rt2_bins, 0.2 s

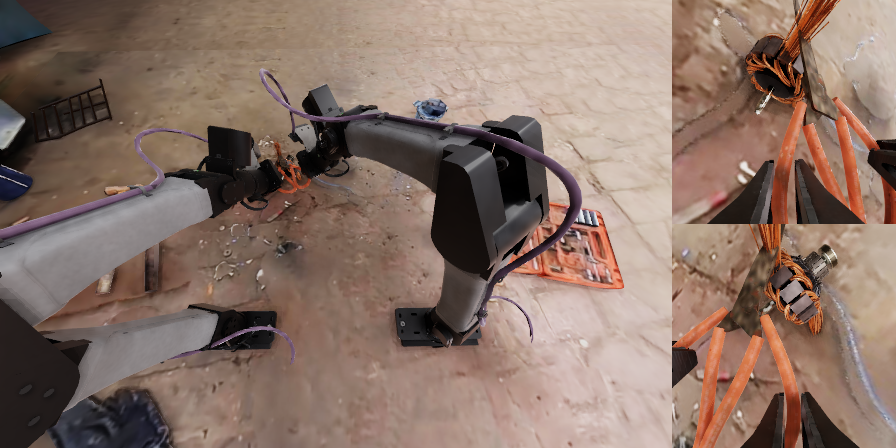R 406 78 110, 24 52 -82, 63 -73 -28, 9. L 374 163 113, 61 -18 -77, 27 -87 42, 11. Camera 57 -2 560, 37 -1 -93, -2 -100 0

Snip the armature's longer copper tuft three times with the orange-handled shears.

0 138 123 125 131 128 140 255 131 134 126 126 130 114 255
